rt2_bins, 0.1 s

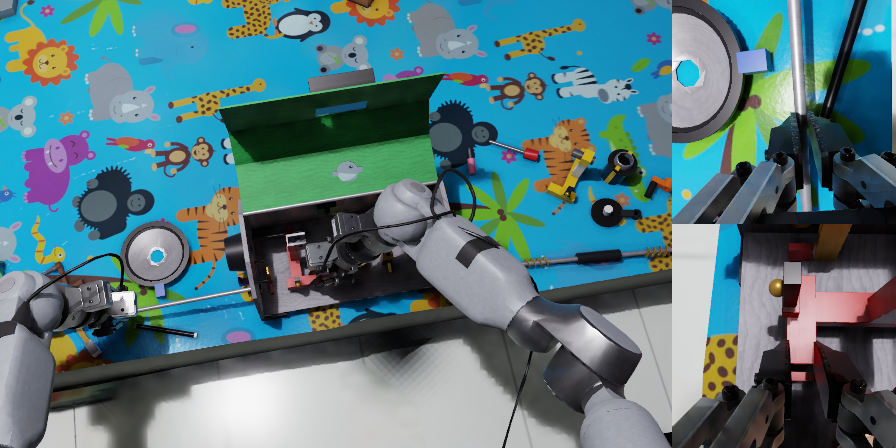R 501 60 276, -1 50 -86, 100 1 -1, 18. L 496 399 281, 17 -25 -95, -99 -2 -17, 8. Camera 105 84 1605, 35 -6 -93, -17 -99 0

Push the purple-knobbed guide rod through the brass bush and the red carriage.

0 128 128 128 128 128 128 255 128 126 128 128 128 128 255
